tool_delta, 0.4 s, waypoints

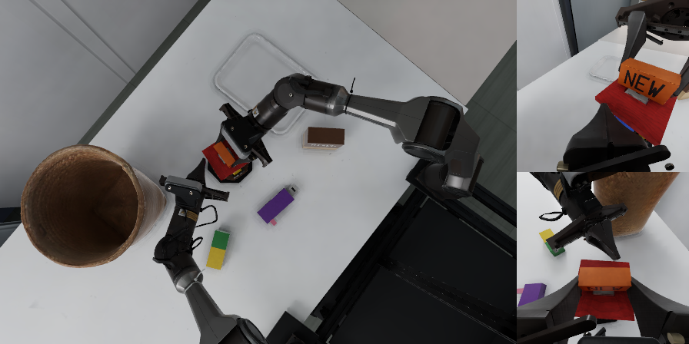R -70 783 106, -60 66 -45, -60 0 80, 60. L -135 815 81, 22 37 90, 97 1 -24, 0. Camera 938, 0 100 7, 100 0 0

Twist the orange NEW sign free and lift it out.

R509499491500499500459 L501502468500499500500
